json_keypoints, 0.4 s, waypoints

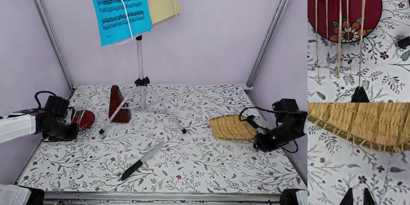R 242 -393 76, 32 12 -94, 34 -94 0, 12. L 286 371 83, 46 3 -89, 7 -100 0, 1. Camera -177 8 663, 76 2 -65, 2 -100 -2
{"right": {"points": [203.8, -407.4, 188.9, 236.9, -378.1, 76.1, 247.9, -408.4, 76.1]}, "left": {"points": [230.2, 366.7, 189.0, 286.6, 360.1, 82.7, 285.1, 381.3, 82.7]}}

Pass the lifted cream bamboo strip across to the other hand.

{"right": {"points": [206.0, -296.8, 234.0, 216.6, -233.9, 128.5, 259.3, -269.8, 126.2]}, "left": {"points": [88.7, 348.4, 227.1, 133.4, 320.0, 118.9, 140.8, 338.6, 118.9]}}
